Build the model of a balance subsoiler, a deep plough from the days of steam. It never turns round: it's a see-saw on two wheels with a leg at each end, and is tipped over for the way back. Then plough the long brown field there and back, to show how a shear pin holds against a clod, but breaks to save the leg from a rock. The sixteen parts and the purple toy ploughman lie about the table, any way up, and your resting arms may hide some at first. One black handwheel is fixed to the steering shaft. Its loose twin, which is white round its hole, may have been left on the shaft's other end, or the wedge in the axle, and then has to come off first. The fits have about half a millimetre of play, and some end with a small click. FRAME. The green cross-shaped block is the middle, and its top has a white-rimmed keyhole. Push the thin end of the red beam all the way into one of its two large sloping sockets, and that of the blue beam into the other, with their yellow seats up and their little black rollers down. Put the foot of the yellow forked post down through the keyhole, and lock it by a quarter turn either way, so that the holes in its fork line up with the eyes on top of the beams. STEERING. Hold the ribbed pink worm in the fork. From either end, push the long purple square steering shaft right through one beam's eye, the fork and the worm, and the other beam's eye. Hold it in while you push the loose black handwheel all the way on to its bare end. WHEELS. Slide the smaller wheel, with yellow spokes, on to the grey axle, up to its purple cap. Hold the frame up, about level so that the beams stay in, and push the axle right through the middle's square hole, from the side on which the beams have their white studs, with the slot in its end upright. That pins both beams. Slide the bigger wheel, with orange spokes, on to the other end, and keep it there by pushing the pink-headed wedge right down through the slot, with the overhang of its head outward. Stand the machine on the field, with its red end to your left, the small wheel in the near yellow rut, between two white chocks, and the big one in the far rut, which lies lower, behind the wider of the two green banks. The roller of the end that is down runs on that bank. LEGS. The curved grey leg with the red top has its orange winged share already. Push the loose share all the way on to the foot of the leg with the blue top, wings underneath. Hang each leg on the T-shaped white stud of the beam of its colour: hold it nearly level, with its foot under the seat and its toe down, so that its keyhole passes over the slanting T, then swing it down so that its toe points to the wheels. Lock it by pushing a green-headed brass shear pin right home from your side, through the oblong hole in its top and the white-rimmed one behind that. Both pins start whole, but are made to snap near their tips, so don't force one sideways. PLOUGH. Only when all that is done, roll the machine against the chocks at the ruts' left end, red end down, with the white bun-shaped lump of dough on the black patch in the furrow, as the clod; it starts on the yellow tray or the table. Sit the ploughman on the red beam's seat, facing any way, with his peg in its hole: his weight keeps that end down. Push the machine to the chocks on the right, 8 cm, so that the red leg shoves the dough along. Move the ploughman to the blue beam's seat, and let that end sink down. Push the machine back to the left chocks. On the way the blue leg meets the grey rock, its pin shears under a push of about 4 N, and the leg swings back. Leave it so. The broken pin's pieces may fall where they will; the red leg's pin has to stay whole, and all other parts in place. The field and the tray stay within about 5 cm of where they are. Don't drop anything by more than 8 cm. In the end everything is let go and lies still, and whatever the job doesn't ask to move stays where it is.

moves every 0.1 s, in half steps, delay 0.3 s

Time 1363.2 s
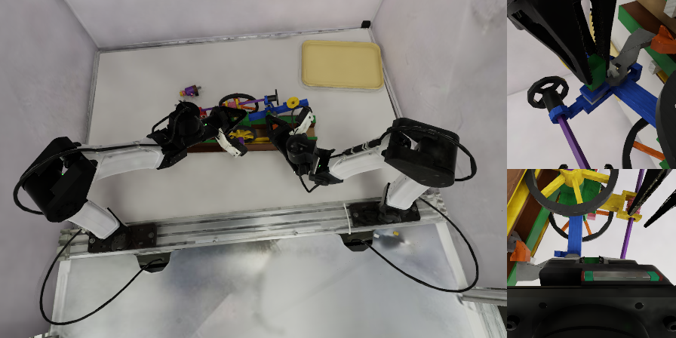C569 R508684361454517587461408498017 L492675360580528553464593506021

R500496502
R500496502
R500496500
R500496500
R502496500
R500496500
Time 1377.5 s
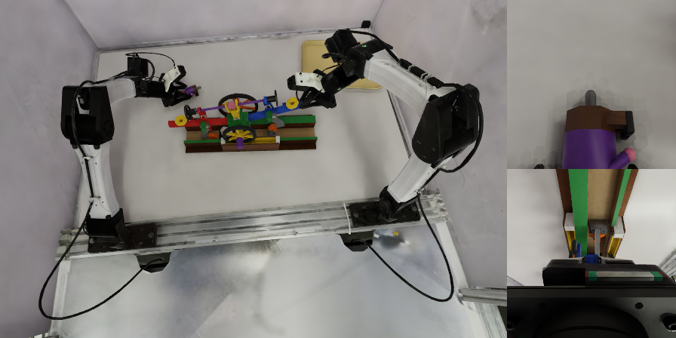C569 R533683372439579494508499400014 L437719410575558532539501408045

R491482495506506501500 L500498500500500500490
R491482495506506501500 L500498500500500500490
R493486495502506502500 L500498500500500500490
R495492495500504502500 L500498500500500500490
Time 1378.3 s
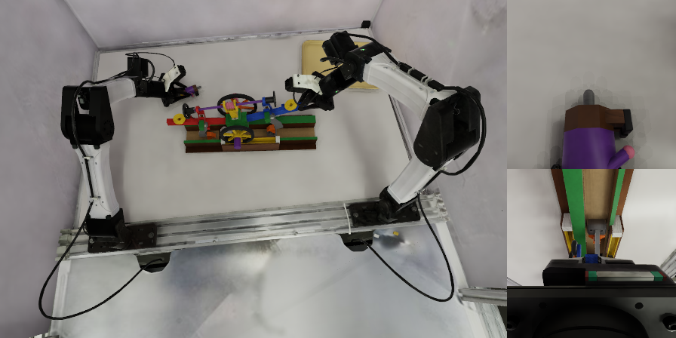C569 R532683370440580496505498400014 L437719411575558532539501408029

R496488499
R494488499
R494486499
R494486499
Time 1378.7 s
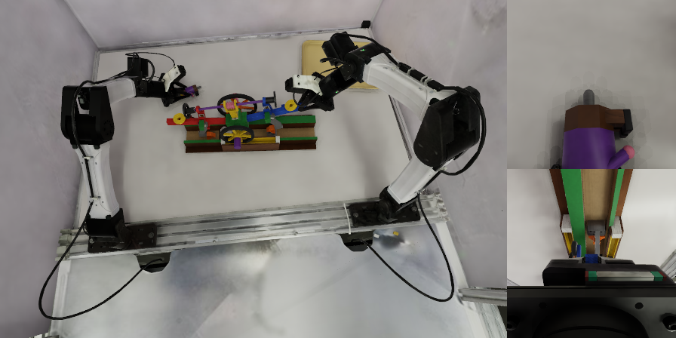C569 R532684370441580496504498400014 L437719411575558532539501408029

R494488499
R496490501
R496492503
R496492503
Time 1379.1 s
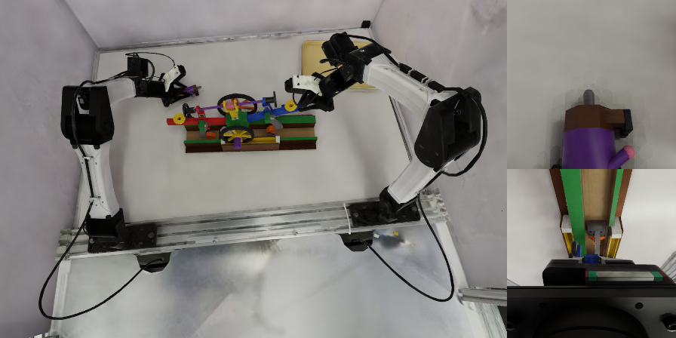C569 R532684370441581497504498400014 L437719411575558532539501408029

R496492503
R496492503
R496492503
R496492503
R496492503
R496492503
R496492503
R496492503
R496492503
R496492503
R496492503
R496494503
R496494503
R491492507 L490474499498498500500
R488490514 L480450499494494499500
R488490514 L481414490473480494500
R488490514 L486380484454468488500
R489494510 L490354473431450481500
R491498505 L499338466418436477500
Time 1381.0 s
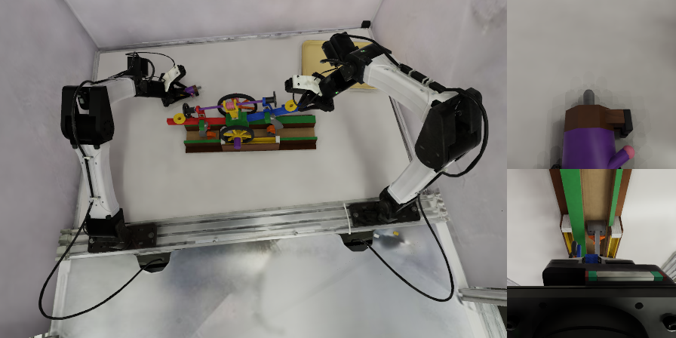C569 R532683370441581497503499400014 L437719410575559530539498408029

R494504501 L500348452406424474500
R497508496 L497370436394418476500
R499508496 L494390426388412477500
R499510496 L495400420386410479500
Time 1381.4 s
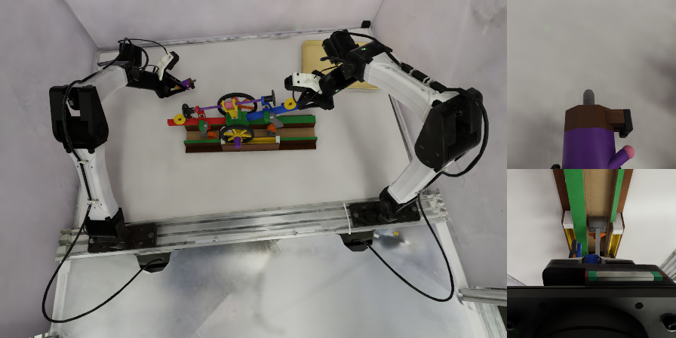C569 R531682370440580497504499400014 L435702406572564527559463428029

R499510496 L500406411386406481500
R499510496 L504404409389404483500
R499510496 L511416400389402487500
R499510496 L512430393388400491500
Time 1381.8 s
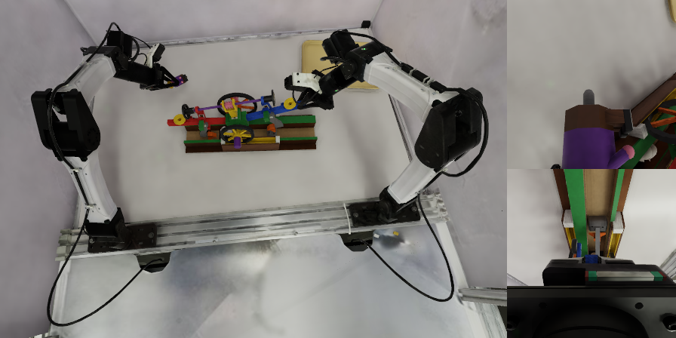C569 R531681370440580497504499400014 L434691398569569521573435478029

R499510496 L512438391390398495500
R499510496 L509446390391396498500
R500508498 L507456388393394502500
R500508498 L507462388394392504500
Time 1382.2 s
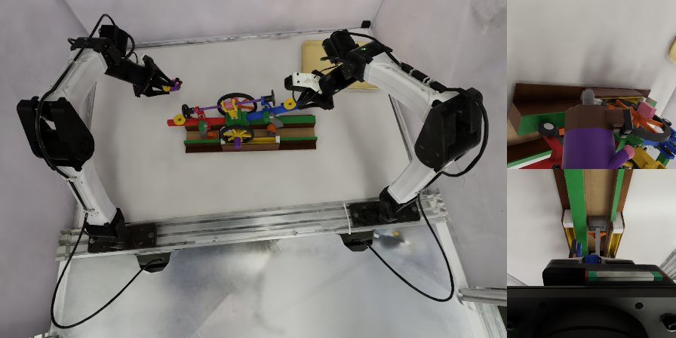C569 R531682370440580497504499400014 L435681386565575514564436544029

R500506498 L512480410408402504500
R500508498 L518494435422412506500
R500506498 L518518457446436505500
R500506498 L516534470462456505500
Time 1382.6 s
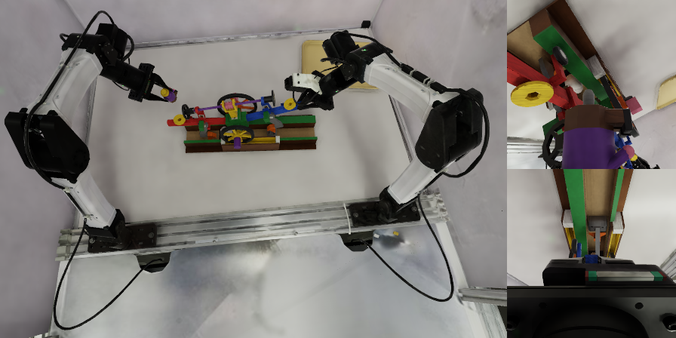C569 R531682370440580498504500400014 L437672371559580507525473593029

R500506498 L507530477478474505500
R500506498 L503512490492486503500
R500506500 L501496496500492502500
R500506498 L501494494
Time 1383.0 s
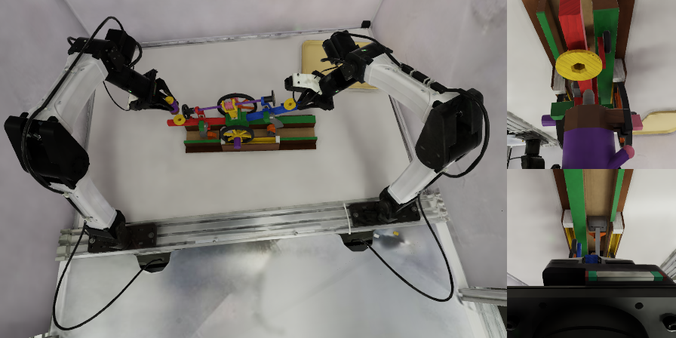C569 R531682370439580498504500400014 L440677366556583501501497600029

R500506500 L501494490
R500506498 L501494490
R500506498 L501494490
R500506500 L501496492
